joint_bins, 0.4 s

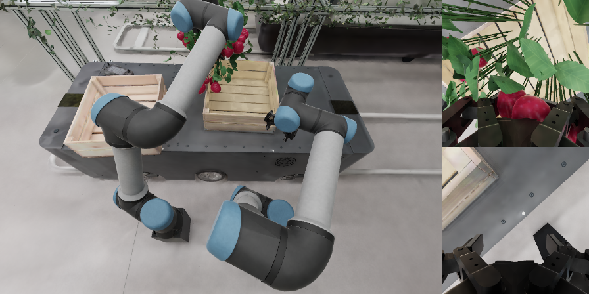R joints -205 -116 116 -89 -90 19, 331 -254 142, 0 1 -100, -69 -72 0, 85. L joints -209 -68 47 -80 -103 -88, 624 -13 324, 6 -30 -95, 83 -51 21, 17. Camera -151 9 832, 51 -2 -86, 0 -100 2

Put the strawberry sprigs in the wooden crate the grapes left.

128 128 128 128 128 128 255 143 119 128 148 137 149 0
